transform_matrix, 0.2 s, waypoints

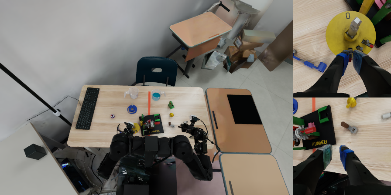R 215 -237 210, 57 33 -75, 0 -91 -41, 10. L 197 137 101, 58 -25 -77, -39 -92 1, 6. Camera -172 31 1268, 50 0 -87, 3 -100 2
right matrix: 0.823 -0.004 0.567 0.215 -0.234 -0.914 0.332 -0.237 0.517 -0.406 -0.753 0.210; gripper: 0.010
left matrix: 0.715 -0.388 0.582 0.197 -0.295 -0.922 -0.252 0.137 0.634 0.008 -0.773 0.101; gripper: 0.006

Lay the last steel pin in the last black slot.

right matrix: 0.824 -0.004 0.567 0.215 -0.234 -0.914 0.333 -0.237 0.517 -0.406 -0.753 0.210
left matrix: 0.714 -0.388 0.583 0.197 -0.296 -0.922 -0.252 0.137 0.635 0.008 -0.773 0.101; gripper: 0.000
